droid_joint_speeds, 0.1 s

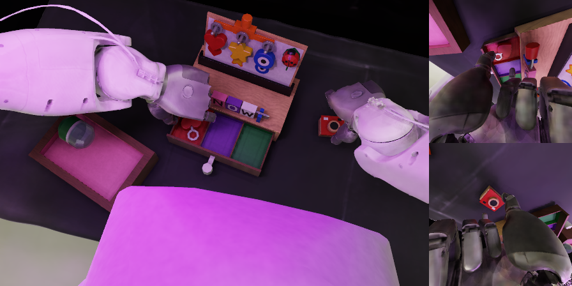R joints 105 -34 -52 91 -82 -4 -26, 485 -179 45, 4 -17 -99, -99 -15 -1, 59, tips -56 -61 201, -53 -132 200, -26 -77 97, -6 -78 92, 12 -86 82. L joints 112 -37 -55 94 -121 -20 15, 423 129 86, 17 6 -98, 34 -94 1, 51, tips -52 67 197, -50 130 197, -27 81 95, -5 83 90, 13 89 80. Camera 174 24 794, 27 6 -96, 21 -98 0

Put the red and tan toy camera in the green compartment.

[-0.06, 0.03, -0.01, -0.03, -0.01, -0.04, -0.04, 0.35, 0.000, 0.000, 0.000, 0.000, 0.000, 0.000, 0.000, 0.000, 0.000, 0.000, 0.000, 0.000, 0.000, 0.000, 0.000, 0.00, 0.00, 0.00, 0.00, 0.00, 0.00, 0.00, 0.46, 0.000, 0.000, 0.000, 0.000, 0.000, 0.000, 0.000, 0.000, 0.000, 0.000, 0.000, 0.000, 0.000, 0.000, 0.000]
